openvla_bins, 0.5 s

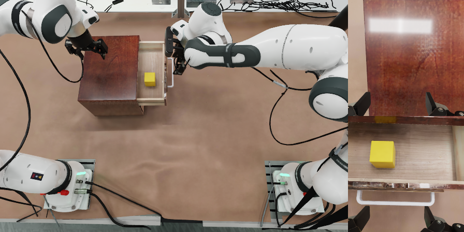R 2 -237 977, -34 30 89, -2 -95 31, 88. L -340 -245 881, 1 32 95, 100 -2 0, 88. Camera 1042, -2 -33 -95

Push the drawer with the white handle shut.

140 142 172 129 128 128 255 128 128 128 128 128 128 254
